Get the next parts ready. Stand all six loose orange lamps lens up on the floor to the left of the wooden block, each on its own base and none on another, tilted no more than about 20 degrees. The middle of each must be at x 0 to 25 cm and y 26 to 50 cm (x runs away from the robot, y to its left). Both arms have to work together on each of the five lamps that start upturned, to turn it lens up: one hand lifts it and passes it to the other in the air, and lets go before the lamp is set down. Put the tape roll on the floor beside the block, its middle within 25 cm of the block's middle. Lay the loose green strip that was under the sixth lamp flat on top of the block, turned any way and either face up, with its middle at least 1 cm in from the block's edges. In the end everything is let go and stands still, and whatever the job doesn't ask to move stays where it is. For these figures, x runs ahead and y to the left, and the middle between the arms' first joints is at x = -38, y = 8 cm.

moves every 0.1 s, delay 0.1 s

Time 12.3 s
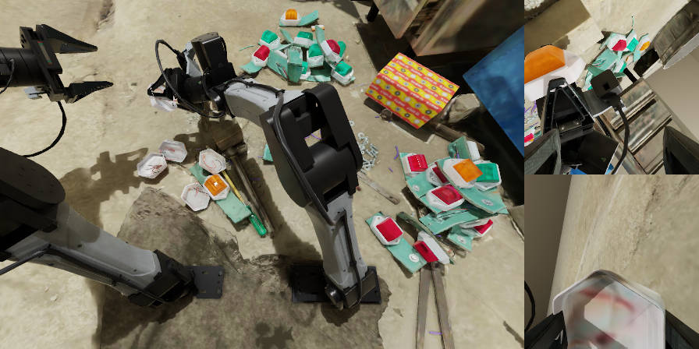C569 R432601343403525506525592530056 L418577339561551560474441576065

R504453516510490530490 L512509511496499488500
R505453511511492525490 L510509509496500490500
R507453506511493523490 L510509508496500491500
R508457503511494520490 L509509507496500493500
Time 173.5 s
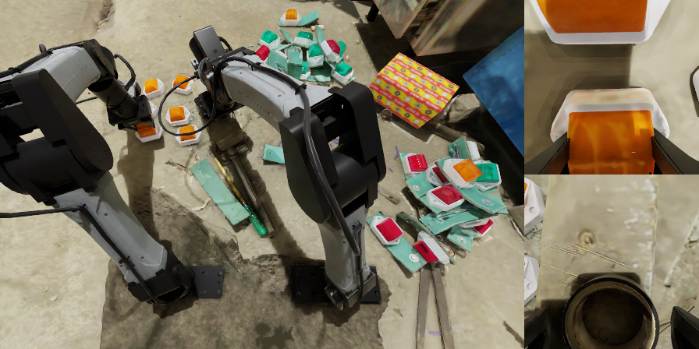C569 R468619348473587540584500555077 L409633341497599509594500533053

R497510503499500499500 L508494482492500497500
R499508501 L506483486495500498500
R500508500 L502472495499500500500
R501508499498500499460 L498464500504500502500
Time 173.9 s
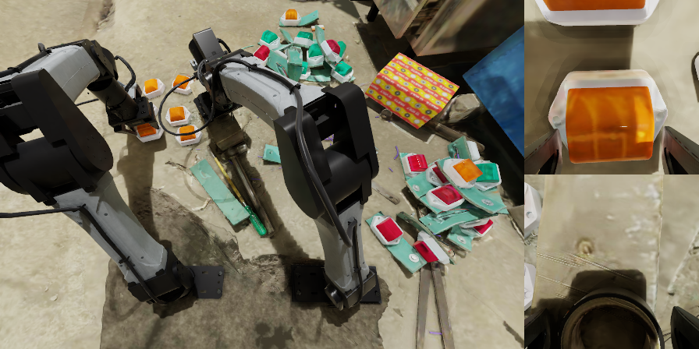C569 R467620349473587541584501555077 L410633339498600506594500533063

R501508499498500499460 L495459500507500503500
R503509499498500498460 L494456494508500503500
R503513496497499498460 L492452492510500504500
R503510496497499499460 L492453489511500504500
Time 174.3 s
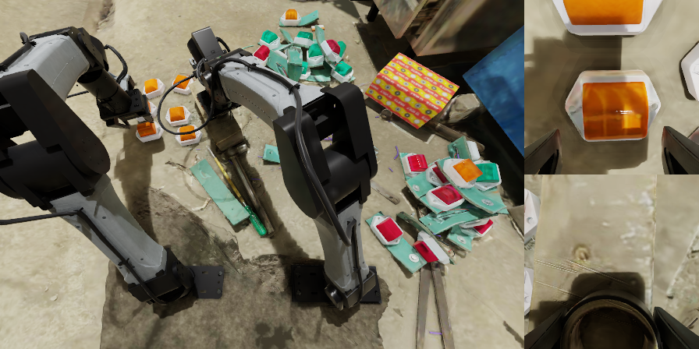C569 R466620350473587542584500554054 L408625340496599511594500534063

R503510496497499499460 L493458486511500504500
R506509491494499497490 L493463484511501504506
R509508486492499495490 L493465485511501505506
R507497489494499496490 L493466486512501505500
